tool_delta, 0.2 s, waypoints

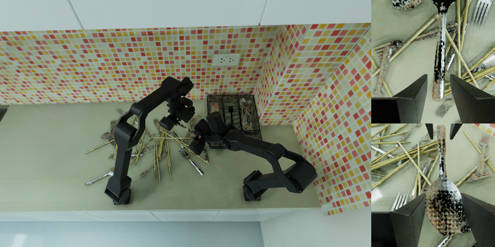R 26 811 448, -60 68 43, 58 0 81, 37. L -62 799 516, 2 100 -5, -57 -3 -82, 28. Camera 896, -2 84 53, 100 3 0

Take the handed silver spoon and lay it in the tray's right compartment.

R500500500500500500463 L498500496500500500501
